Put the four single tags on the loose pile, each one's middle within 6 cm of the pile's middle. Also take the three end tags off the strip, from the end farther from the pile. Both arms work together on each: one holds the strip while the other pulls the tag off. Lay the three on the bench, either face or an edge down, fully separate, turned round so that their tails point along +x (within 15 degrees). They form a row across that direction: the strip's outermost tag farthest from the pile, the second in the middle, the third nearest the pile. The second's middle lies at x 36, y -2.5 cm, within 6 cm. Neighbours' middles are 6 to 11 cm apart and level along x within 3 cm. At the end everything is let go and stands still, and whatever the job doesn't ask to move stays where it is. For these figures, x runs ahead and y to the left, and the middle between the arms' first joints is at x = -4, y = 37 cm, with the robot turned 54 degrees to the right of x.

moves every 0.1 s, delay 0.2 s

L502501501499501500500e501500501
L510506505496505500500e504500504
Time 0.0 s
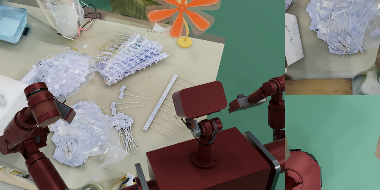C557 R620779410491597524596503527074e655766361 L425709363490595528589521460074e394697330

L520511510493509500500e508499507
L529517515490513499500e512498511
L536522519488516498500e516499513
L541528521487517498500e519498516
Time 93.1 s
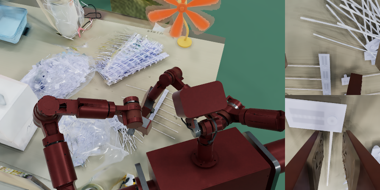C557 R496788408459591493472480406015e583737372 L495770376505599509411500546074e428672349

hold
R509477497500500500530 L500475500
R518454493500500500530 L500451500
R512470496500500500507 L500466501
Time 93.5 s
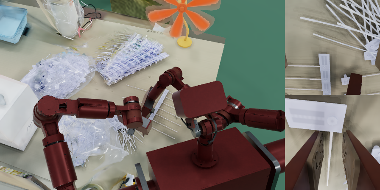C557 R496787408459591493472480406026e583737372 L495769376505599509411500546074e428671348

R504493500 L500491500
hold
hold
hold
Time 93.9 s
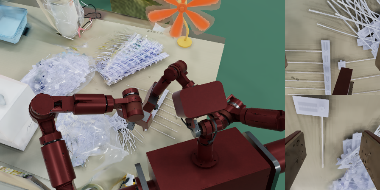C557 R500777406458591493472480406045e585737373 L495758377505599510411500546074e427665346

R506494504e503500503
R522478516e510497513
R541460528e517493524
R551450531e521489529
R549453526e520488527
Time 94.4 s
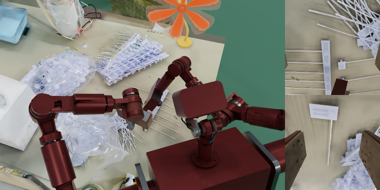C557 R507771410459591492472479406045e587736377 L495758377505599510411500546074e427665346

R534468516e514491518
R514487506e506496507
R502498501
hold
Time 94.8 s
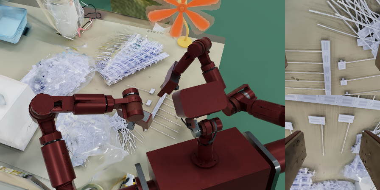C557 R523755420459591493472480406045e594733386 L495758377505599510411500546074e427665346

hold
hold
hold
hold
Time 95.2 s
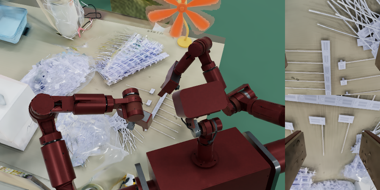C557 R524754420459591493472480406045e594733386 L495758377505599510411500546074e427665346

hold
hold
hold
hold
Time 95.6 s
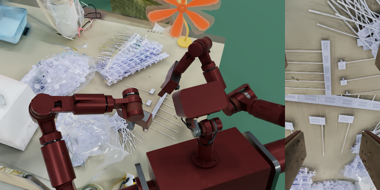C557 R524754420459591493472480406045e594733386 L495758377505599510411500546074e427665346

hold
hold
hold
hold
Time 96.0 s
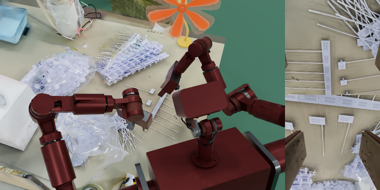C557 R524754420459591493472480406045e594733386 L495758377505599510411500546074e427665346

done
